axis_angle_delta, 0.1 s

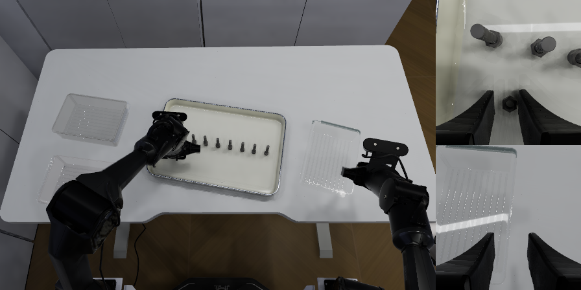R 279 -356 121, 56 -12 -82, -21 -98 0, 29. L 372 133 22, 23 13 -97, 0 -99 -13, 22. Camera -14 -14 869, 44 2 -90, 1 -100 -2

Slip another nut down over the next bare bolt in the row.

right position: 0.0 0.0 0.0; rotation: -0.80 -0.30 0.52 0.1; gripper: 3.0
left position: -0.5 -0.6 1.7; rotation: -0.23 -0.93 -0.28 12.0; gripper: 2.2
